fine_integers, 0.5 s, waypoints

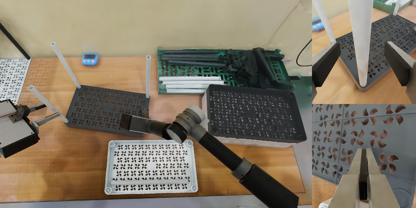R 540 111 48, 42 40 -82, -2 -90 -44, 0. L 543 374 149, 63 -63 -47, -71 -71 0, 46. Camera 287 68 718, 44 -5 -90, -2 -100 5
53959,11123,4767,-26315,1556,-5679,0,54256,37395,14851,22139,-9157,13345,4571

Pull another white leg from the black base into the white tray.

53925,10996,4550,-26414,1619,-5711,0,54303,37236,14897,22135,-9171,13333,4504
